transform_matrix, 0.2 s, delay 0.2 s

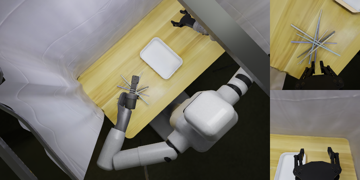R 472 -326 335, 81 8 -58, 11 -99 3, 72. L 319 171 166, 9 -13 -99, -80 -60 1, 16. Camera 295 177 1457, 3 -3 -100, -68 -73 0
right matrix: 0.573 0.115 0.812 0.472 0.088 -0.993 0.078 -0.326 0.815 0.027 -0.579 0.335; gripper: 0.072
left matrix: 0.593 -0.801 0.086 0.319 -0.790 -0.599 -0.130 0.171 0.155 0.009 -0.988 0.166; gripper: 0.016

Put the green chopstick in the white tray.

right matrix: 0.577 0.115 0.808 0.471 0.089 -0.993 0.078 -0.325 0.812 0.027 -0.584 0.332
left matrix: 0.572 -0.818 0.054 0.315 -0.814 -0.575 -0.086 0.170 0.102 0.005 -0.995 0.165
